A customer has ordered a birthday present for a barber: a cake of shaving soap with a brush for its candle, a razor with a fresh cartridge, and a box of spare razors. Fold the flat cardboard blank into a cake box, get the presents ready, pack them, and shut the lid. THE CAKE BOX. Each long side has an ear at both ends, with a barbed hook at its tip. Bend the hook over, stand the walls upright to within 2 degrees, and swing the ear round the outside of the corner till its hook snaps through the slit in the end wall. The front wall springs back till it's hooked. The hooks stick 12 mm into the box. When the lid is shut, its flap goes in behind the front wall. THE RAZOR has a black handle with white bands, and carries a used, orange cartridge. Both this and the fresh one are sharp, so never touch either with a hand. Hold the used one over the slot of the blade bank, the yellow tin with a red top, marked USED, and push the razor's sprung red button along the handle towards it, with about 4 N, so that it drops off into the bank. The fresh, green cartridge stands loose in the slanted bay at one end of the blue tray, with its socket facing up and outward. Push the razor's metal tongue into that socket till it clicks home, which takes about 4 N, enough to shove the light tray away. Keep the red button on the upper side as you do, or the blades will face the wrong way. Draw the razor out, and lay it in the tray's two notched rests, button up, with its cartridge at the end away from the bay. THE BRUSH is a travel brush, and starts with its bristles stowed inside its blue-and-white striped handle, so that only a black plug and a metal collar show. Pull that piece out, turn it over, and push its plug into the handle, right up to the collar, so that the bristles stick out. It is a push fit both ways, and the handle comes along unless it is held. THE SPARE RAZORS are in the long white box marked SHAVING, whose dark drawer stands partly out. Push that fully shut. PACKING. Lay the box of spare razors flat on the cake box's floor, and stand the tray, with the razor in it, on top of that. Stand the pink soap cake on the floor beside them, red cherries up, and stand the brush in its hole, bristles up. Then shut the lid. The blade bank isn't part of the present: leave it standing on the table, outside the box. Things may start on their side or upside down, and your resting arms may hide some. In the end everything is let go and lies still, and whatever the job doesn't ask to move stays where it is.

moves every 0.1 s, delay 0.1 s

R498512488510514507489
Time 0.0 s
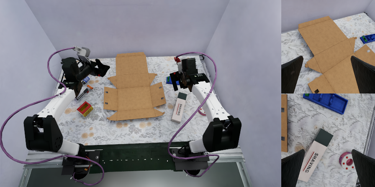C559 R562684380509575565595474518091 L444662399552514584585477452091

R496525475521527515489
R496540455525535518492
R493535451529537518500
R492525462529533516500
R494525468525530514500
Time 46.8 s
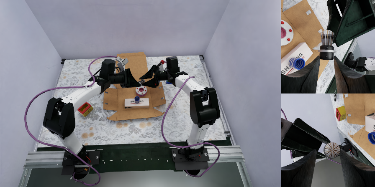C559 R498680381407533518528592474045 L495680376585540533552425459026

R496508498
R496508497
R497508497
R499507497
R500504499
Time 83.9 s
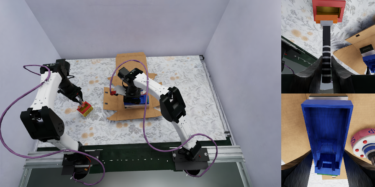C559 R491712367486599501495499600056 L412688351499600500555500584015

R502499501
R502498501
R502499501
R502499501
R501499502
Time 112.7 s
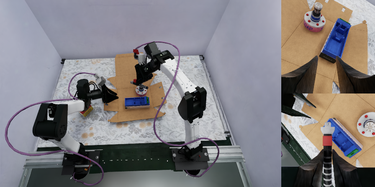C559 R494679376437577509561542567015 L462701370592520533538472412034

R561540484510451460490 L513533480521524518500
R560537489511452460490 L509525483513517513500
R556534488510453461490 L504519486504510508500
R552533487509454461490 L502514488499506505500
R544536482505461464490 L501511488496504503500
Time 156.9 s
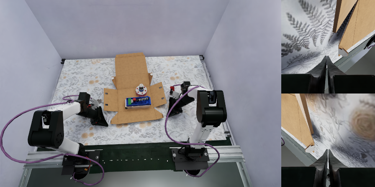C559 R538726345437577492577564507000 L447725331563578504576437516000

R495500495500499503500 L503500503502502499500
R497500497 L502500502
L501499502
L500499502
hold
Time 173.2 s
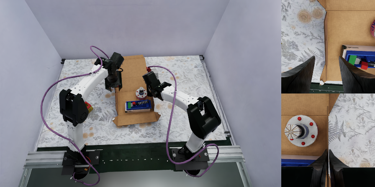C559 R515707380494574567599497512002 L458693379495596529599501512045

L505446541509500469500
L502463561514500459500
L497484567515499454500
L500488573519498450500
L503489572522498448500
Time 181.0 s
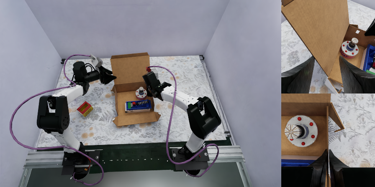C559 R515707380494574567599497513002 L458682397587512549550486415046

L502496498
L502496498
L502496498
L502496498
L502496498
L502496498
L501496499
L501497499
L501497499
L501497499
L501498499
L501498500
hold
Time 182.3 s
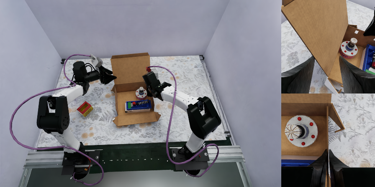C559 R515707380494574567599497513002 L458682396587511548549486414046

hold
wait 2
R500500500500500500540 L489502495498497500500
R500500500500500500540 L478504489496495501500
R499487499499499500537 L470505485490482507500
R497471498500496500507 L464515485482469513500
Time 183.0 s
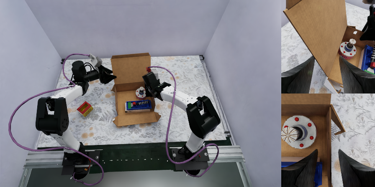C559 R516708381495574567599496512039 L459678395588510547548489413046

R492451514507488503500 L469528490475456519500
R487432531515479507500 L474541496472449522500
R487440544521474510500 L481561498469445523500
R490453550524471511500 L476577503467440524500
R492470540520476509500 L469587506468441523500
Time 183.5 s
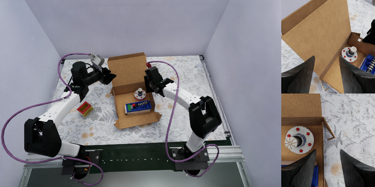C559 R516702386489572568598496520045 L459668388568521571573492432046

R493486525513480505500 L465586506473444523500
R491493510508485503500 L468575507478457520500
R489494504505488502500 L473566505482468517500
R489493501504490502500 L472549504486477513500
R489491501503492502500 L473536503490482510500
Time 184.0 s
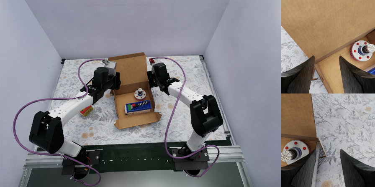C559 R517698396475561575595499533045 L461687388528550582596494472046

R490491501503492502500 L474529503492486509500
R491492500502493501500 L476529502492488509500
R492492500502494501500 L477529501492489509500
R494493500502496501500 L478529501492489508500
R496493501502498501500 L480528501493491508500
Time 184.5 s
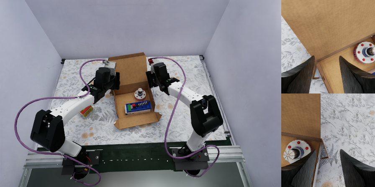C559 R516697396471560574593499538045 L459689388521552583597495478046

R499494502 L483520501495492506500
R500494501 L487510501498495504500
R501495501 L492502501500497502500
R500495501 L495500501
R500496501 L497500500
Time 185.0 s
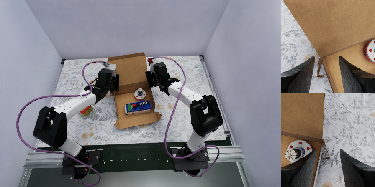C559 R515697396469560574592499539045 L456695388512558580599500485046

R500496501
R501496501
R500496501
R500496501
R499496500
R500496500
R500496500
R500496501
R500497500 L501498500
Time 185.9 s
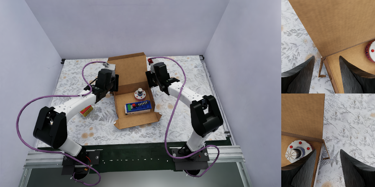C559 R515697396469559574592499539045 L455696388511558580599501486046

L501497501
L501497501
L501497501
L501497501
L501497501
L501498501
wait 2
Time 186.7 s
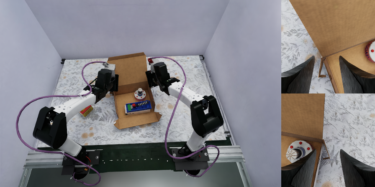C559 R515696396469559575592499539045 L455696388512558581599500486046

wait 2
R494502499500495500500 L496500495500497500500
R488504498500490500500 L492500490500494501500
R489509499500491500500 L489502485499493501500
R491514501501493500500 L488503483499492501500
R495521502501495499500 L492509487499493500500
R497529501499496499500 L496516491499495500500
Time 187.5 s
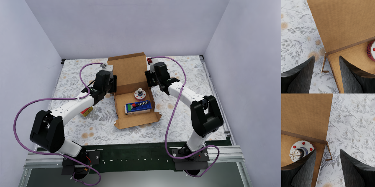C559 R513695397464557574590500543045 L452694385508556582599500489046

R499539497496499497500 L500522495499496500500
R501547494494502496500 L501524498499497500500
R497545493493506496500 L502523500499495500500
R493538493494509497500 L502525501499493500500
R490531491495508497500 L506522502498490500500
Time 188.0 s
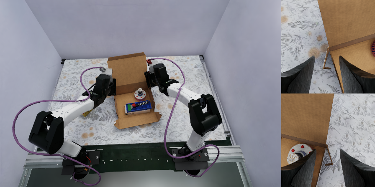C559 R512698398465555576591500542045 L451699383506557582600500492046

R491527490495506498500 L509519502498487500500
R497526489495504497500 L511513501498489500500
R501526489495503497500 L511507501499491500500
R502526490495502497500 L508500501500493500500
R502526490495501497500 L507499499500495500500
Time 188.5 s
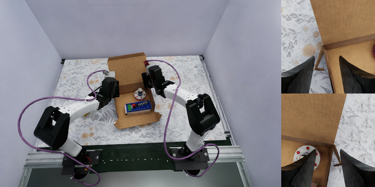C559 R508699396468555577593501538045 L453705383500558581600500500046

R502525490495501497500 L505500499499496501500
R503525491495501497500 L505501499499497501500
R503525491495501496500 L505501500
R502525491496500496500 L505501500
R502522492496500497500 L505501500
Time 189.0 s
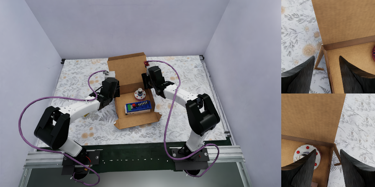C559 R508700396469556577593501537045 L454705382497557582600501503046

R501517494497500498500 L505501500
R501517494495500498500 L505502500
R501516493495499498500 L504502500
R501516493494499497500 L504502500
R501516493494499498500 L503502500
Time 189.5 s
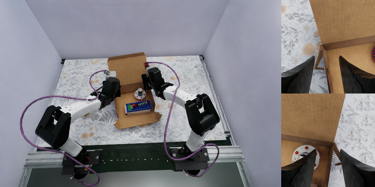C559 R509701396470554578593500536045 L454704382495558581600502505046

R502516493494499498500 L502502500
R502516493494499498500 L502501500
R502516493494499498500
R502516493494499497500
R503516491493499497500 L501501499
R503516489493499497500
R503517487492499496500 L501500498
R504517485492499496500 L501501498
R504517484491499496500 L501501497499501500500
R504517482490499496500 L501501496
R505517482490499496500 L501501496
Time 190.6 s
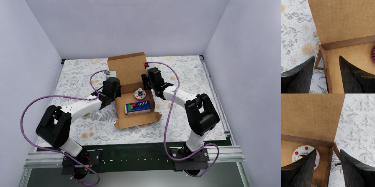C559 R509701396471554579593499536045 L455705382495558581600502505046

R505517482490499496500 L501501497
R504517483490499496500 L500501497
R504517483490499496500 L500501497
R504516483491499496500 L500501497
R504516483491499496500 L500501497
R504516483491499496500 L500501497
R504516484491499496500 L499501497
R504516484491499497500 L499501497
R504516484491499497500 L499501497
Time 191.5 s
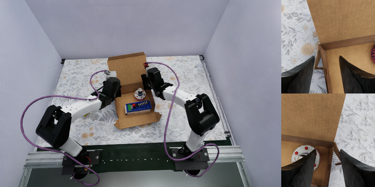C559 R508701396471554579594498535045 L455705382495558581600502505046

R504516484491499497500 L500500497
R504516484491499497500 L500500498
R504516484491499497500 L499500498
R504516484491499497500
R504516484491499497500
R504516484491499497500
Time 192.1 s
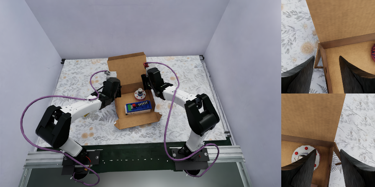C559 R508701396471554579594498535045 L455705382496559580600502504046

R504516484491499497500
R504516484491499497500
R504516484491499497500
R504516484491499497500
R504516484491499497500
R503510489493499498495 L494497500500499501500
R502504493496499499495 L490495498499499501500
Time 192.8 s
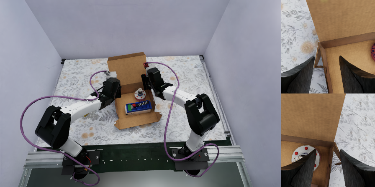C559 R509701396471554579594498535045 L455705381496559580600501504046

R501500496498499499495 L494484497498503500500
R499496498499499500500 L499473497498506499500
R501493493498499499500 L498457504502517492500
R503489488496500499500 L498441512508527485500
R508490478493503499500 L491434519513535476500
